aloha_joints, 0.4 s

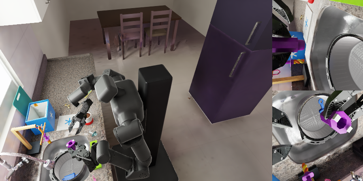R joints -44 -44 46 -139 -105 88 -64, 371 -69 122, 57 29 -77, 79 -44 42, 40. L joints 12 15 -8 -149 167 -57 56, 371 54 124, 50 -73 -46, 82 57 0, 33. Camera 96 690 1164, -19 -70 -69, -96 26 0
[0.214, 0.265, -0.142, -2.597, 2.917, -1.002, 0.977, 0.30, -0.772, -0.760, 0.800, -2.427, -1.825, 1.528, -1.122, 0.37]

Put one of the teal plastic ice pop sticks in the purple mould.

[0.214, 0.265, -0.142, -2.597, 2.917, -1.002, 0.977, 0.00, -1.149, -0.783, 1.090, -2.430, -1.897, 1.563, -0.922, 0.37]
